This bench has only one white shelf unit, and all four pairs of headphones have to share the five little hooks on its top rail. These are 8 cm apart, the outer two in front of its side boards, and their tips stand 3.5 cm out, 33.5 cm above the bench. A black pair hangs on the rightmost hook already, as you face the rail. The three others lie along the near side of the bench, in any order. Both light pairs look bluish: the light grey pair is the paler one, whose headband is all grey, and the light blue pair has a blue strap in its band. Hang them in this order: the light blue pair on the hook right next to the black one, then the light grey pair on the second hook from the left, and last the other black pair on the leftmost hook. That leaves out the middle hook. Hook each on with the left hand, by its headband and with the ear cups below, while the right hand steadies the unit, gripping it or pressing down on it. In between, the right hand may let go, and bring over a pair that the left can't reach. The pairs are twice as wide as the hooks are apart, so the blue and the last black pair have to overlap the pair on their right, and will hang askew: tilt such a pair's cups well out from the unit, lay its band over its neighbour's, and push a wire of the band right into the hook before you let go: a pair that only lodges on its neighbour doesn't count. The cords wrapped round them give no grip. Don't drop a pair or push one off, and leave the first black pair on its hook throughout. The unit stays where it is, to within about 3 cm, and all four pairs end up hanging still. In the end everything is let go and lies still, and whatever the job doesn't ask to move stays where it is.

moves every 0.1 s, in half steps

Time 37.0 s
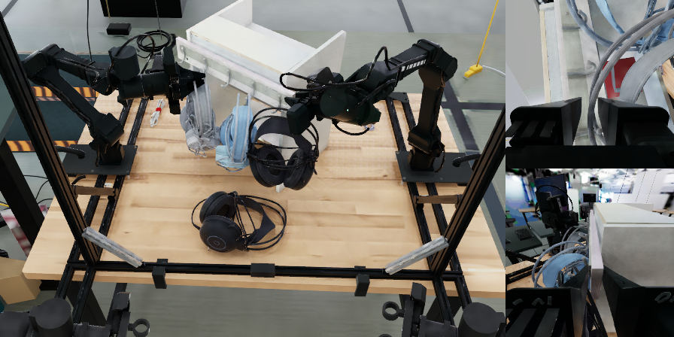C545 R523669475426526562564499577015 L474674503598501522495598518016

hold
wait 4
L490504498500500500506
L480504495500500500506
L472502494500500500507
L469502495
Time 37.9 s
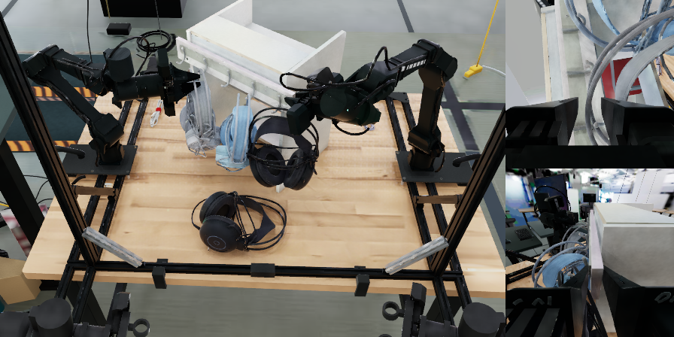C545 R523669475426526562564499577015 L470675502598501521495598518024

L461502493
L455500493
L453500492
L456500491
L474502495
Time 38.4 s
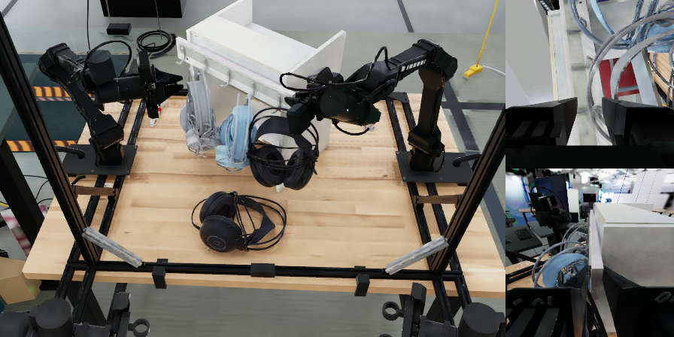C545 R523669475426526562564499577015 L459675500598501522495598518025

L492500498
hold
hold
R500500500500500500520 L506494477505508504500
R500500500500500500520 L511488452509516509500
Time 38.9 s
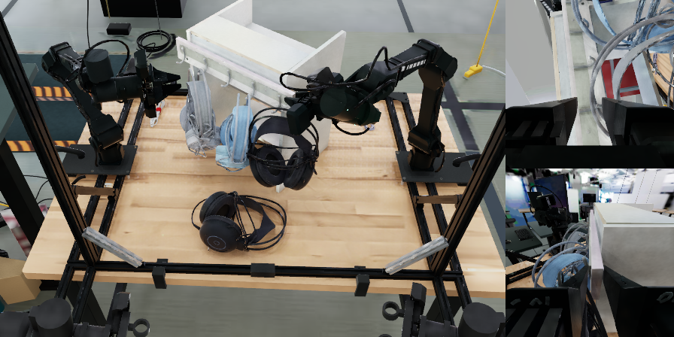C545 R523669475426526562564499577024 L459674497598501519495598519025

R517494486500500500516 L519478421516528514500
R533490471 L525474402519536515500
R548496454502490490500 L528472392520540514500
R552506445501482483500 L528470392521538512500
R553530428510466465500 L530472391522538510500
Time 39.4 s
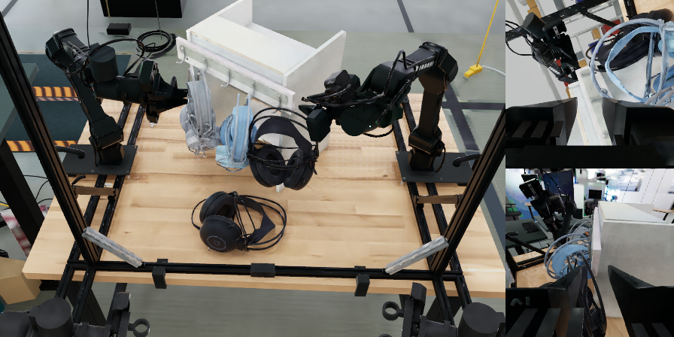C545 R533668466423532556557493582033 L466668472599513489492592539025

R552550416516456450500 L530472393520538509500
R534572421528454440500 L530472391518540508500
R518580431533458438500 L529470390519542507500
R499588440537460438500 L528470392518540504500
R489590447540460437500 L528470392516540503500
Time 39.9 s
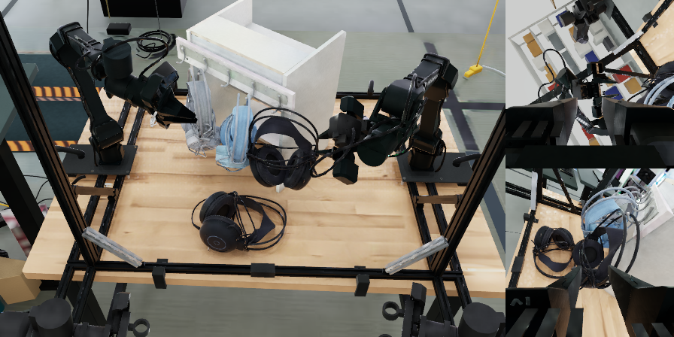C545 R539686448430559540511454588033 L474661444588523459503584555025

R479598455537460438495 L528470392514540504500
R475600464537458438495 L527472394514542502500
R468606474533456438494 L520476413511534501500
R466610482529456436500 L516482431506528501500
R466612487522454438500 L510490465502514501500
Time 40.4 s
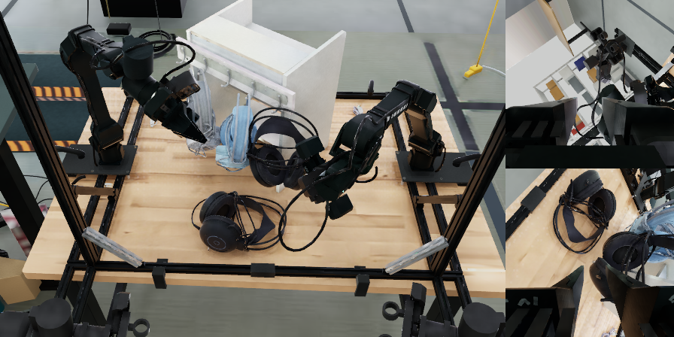C545 R532712442454581537451442565027 L479656422573529438518579559025

R468614492517452439500 L503498488
R472612494505446445500
R476612495498440446500
R483594494492446459500
R487576494489454471500
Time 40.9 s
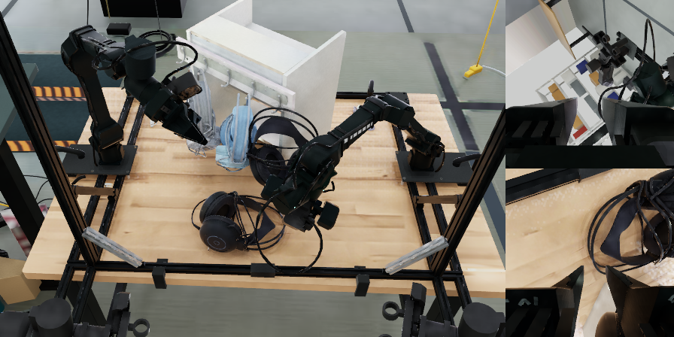C545 R526737441479595522409472532027 L479656421572530437518579558025

R495542497493476486500
R500516500498492495500
hold
R504502500
hold
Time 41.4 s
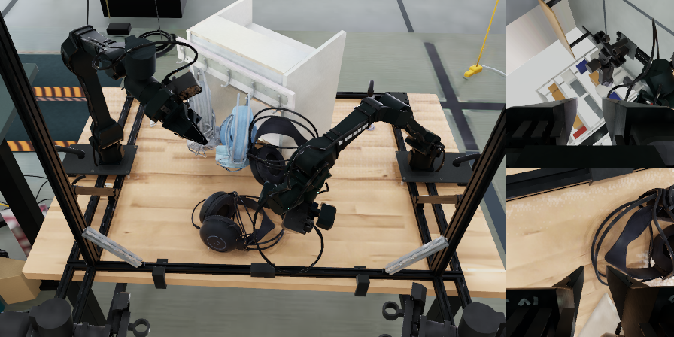C545 R526740441481596519406477526027 L479656422572530437518579559025

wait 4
R494518504
R488536508503500499500
R487548509
R489552510
R490544508500500500494
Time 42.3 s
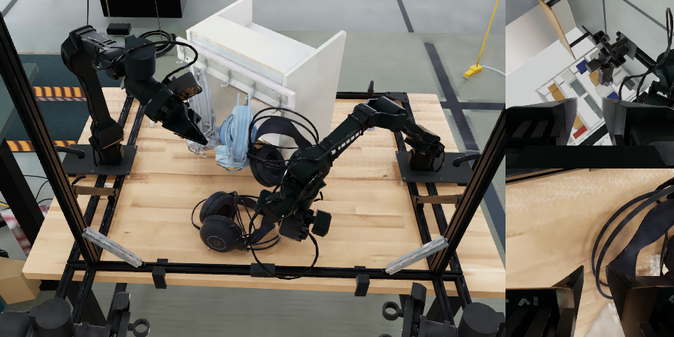C545 R524750443482596520406477526026 L479656422572530437518579559025

R491536505500500500494
R494530504500500500491
R494530504500500500493
R497518503500500500493
R498504499
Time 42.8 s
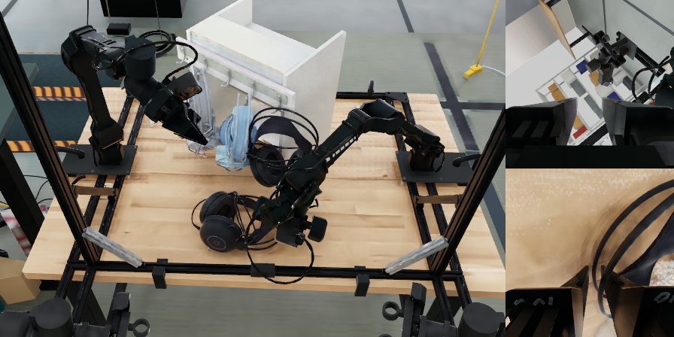C545 R522756444482596520406477526014 L479656422572530437518579559025

hold
hold
hold
hold
R500500500500500500488
R500500500500500500488
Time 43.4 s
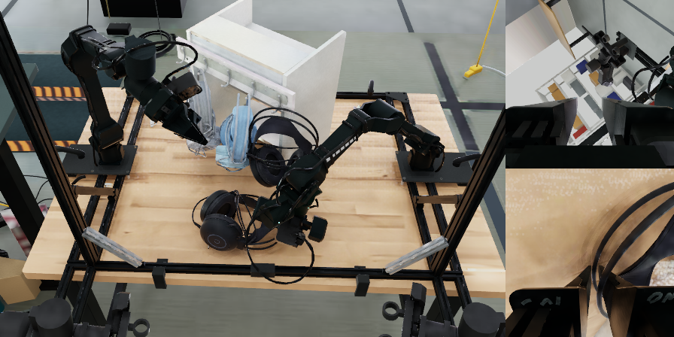C545 R522757444482596520406478526008 L479656422572530437518579559025

R502502501500500500493
R500500500500500500493
R500498500499500502493
hold
hold
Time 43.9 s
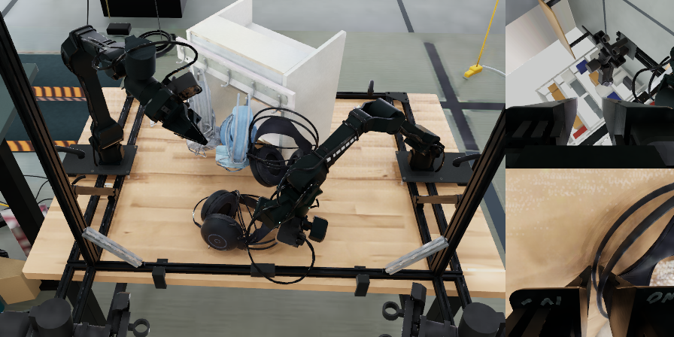C545 R523757444482596519406477526008 L479656422572530437518579559025

hold
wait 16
R491480496
R483462490
R473454468499504511493
R471460449499506522493
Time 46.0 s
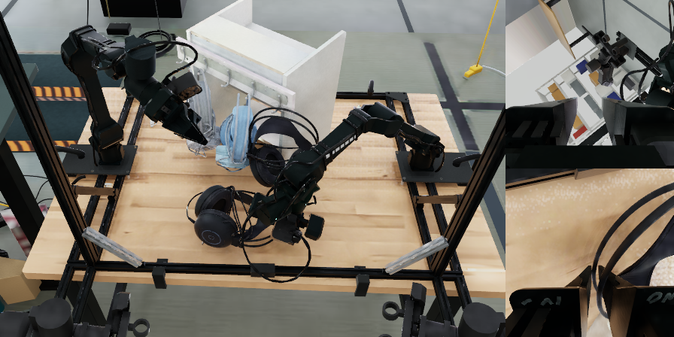C545 R519750440478596519408473527008 L479656422572530437518579559025

R470462420490514535493
R473462402481520542493
R477460397468528540493
R481458397460532534493
R484454409451534526493
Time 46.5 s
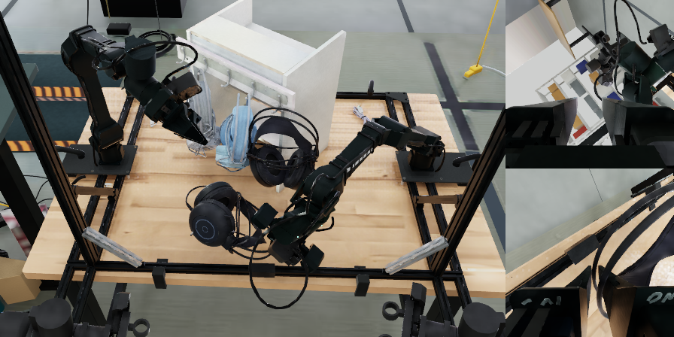C545 R513741416451587507428456554008 L479656422572530437518579559025

R488454422446532517493
R489456433441530508493
R489452442439528503493
R486450454440526497493
R485452460440524492493
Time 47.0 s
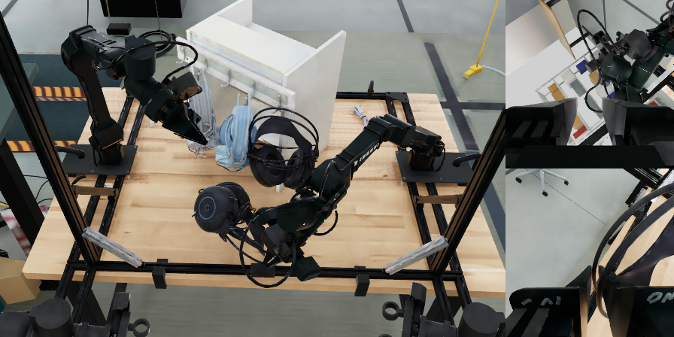C545 R510730401446581479450489586008 L479656422572530437518579559025

R486448469439522490493
R483444475438522487493
R483440484439520483493
R483438488440518481493
R482434496440516481493
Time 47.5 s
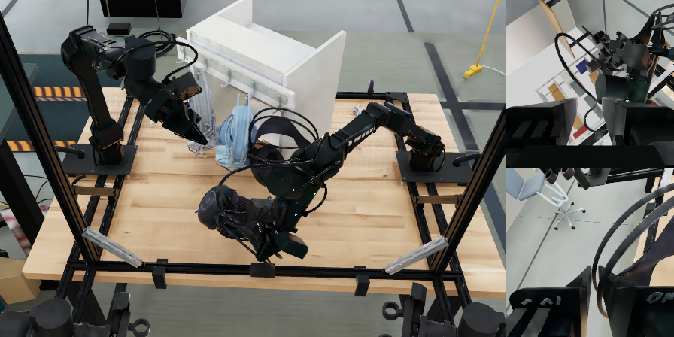C545 R505715396449570450471541587008 L479656422572530437518579559025

R481430502438516481493
R479422512438516482493
R478420519439516483493
R475420526440520486493
R472416533439524490493
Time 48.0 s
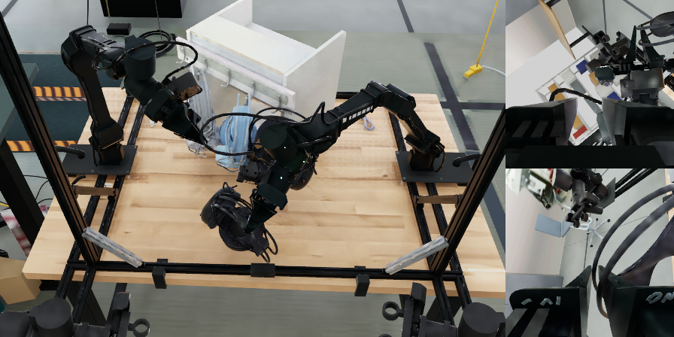C545 R498696400445545429494582557008 L479656422572530437518579559025

R469420539443530496493
R466422541446536502493
R467428542453544507493
R469434543456548509493
R477442545458550509493
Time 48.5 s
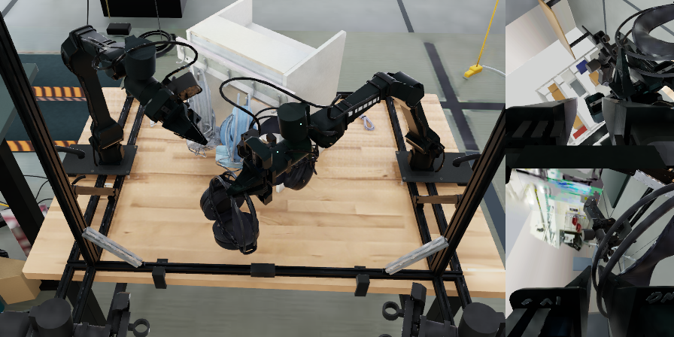C545 R490678410419514443504598518008 L479656422572530437518579559025

R484444545457550511493
R491448549458550509493
R496452551458550509493
R506456553457550507493
R512460556455550506493
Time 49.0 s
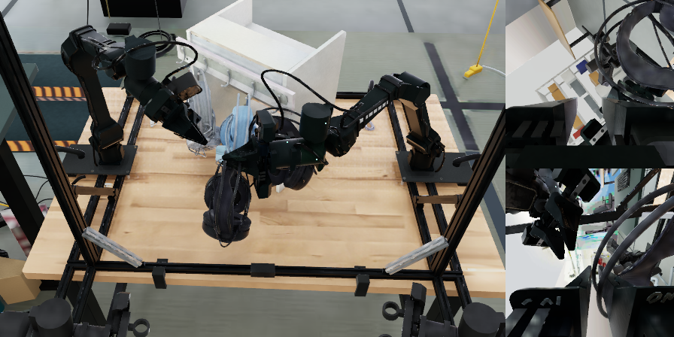C545 R488665422402492484495598483008 L479656422572530437518579559025

R517466558455548506493
R522468558455546508493
R522474552458542505493
R523478546461536504493
R512488526479520503493
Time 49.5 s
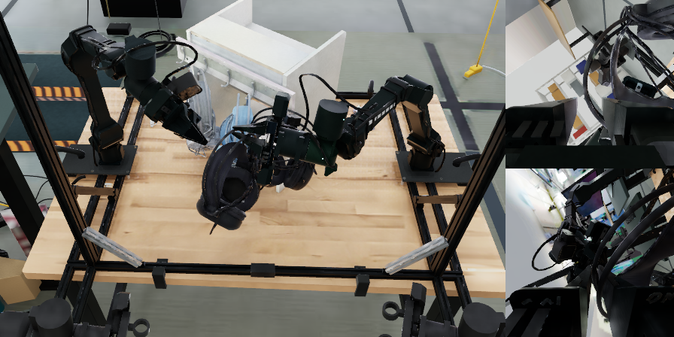C545 R493657434404488524478587456008 L479656422572530437518579559025

R503498508495506502493
hold
hold
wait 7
L509498491498508508500
L518500480499516517500
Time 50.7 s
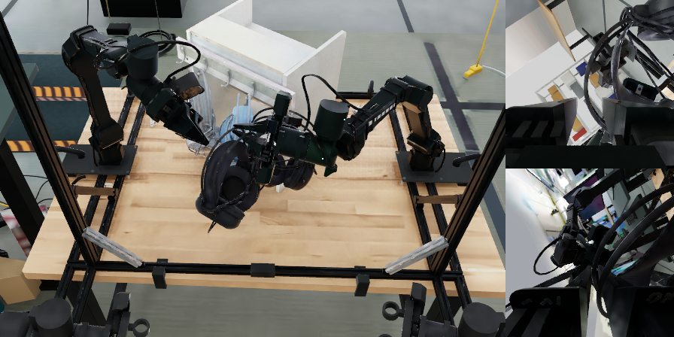C545 R493657435404488526477587456008 L480655420569532435518580558025

L527504470498512514500
L532512464499504506500
L529514469500500500494
L524512476500500500494
L519508478498500499489
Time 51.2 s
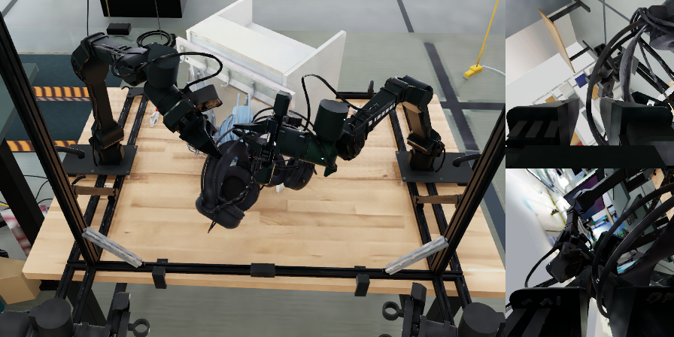C545 R493657435404488526477587456008 L487658413565535432516581557018

L518508480500500500492
L512506488500500500493
L504502495
hold
hold
